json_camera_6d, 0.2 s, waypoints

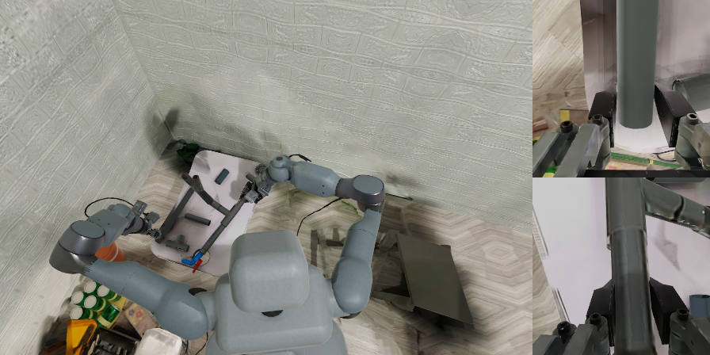R -109 103 1419, -56 46 68, -75 -63 -20, 26. L -484 271 1408, 22 43 88, 90 26 -36, 30. Camera 1359, -2 -50 -86
{"right": {"position": [-0.109, 0.103, 1.419], "rotation": [-0.339, 0.624, -0.704, -0.752, -0.629, -0.195], "gripper": 0.026}, "left": {"position": [-0.484, 0.271, 1.408], "rotation": [0.384, -0.864, 0.324, 0.896, 0.265, -0.356], "gripper": 0.030}}

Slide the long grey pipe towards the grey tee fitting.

{"right": {"position": [-0.105, 0.109, 1.424], "rotation": [-0.346, 0.619, -0.705, -0.757, -0.628, -0.181], "gripper": 0.000}, "left": {"position": [-0.489, 0.287, 1.404], "rotation": [0.378, -0.865, 0.330, 0.898, 0.256, -0.357], "gripper": 0.000}}
